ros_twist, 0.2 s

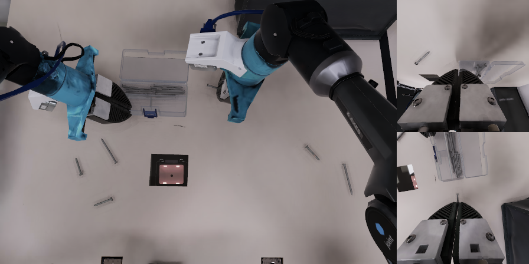R 379 -67 60, 7 29 -95, 98 -18 2, 2. L 349 122 27, -3 -52 -85, 100 -4 -1, 2. Camera 119 -29 692, 27 1 -96, 0 -100 -1

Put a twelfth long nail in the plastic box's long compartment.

right_twist: {linear: {x: 0.010, y: 0.140, z: 0.010}, angular: {x: 0.19, y: -0.09, z: 0.10}}
right_gripper: {position: 0.000}
left_twist: {linear: {x: 0.000, y: 0.000, z: 0.000}, angular: {x: 0.00, y: 0.00, z: 0.00}}
left_gripper: {position: 0.000}
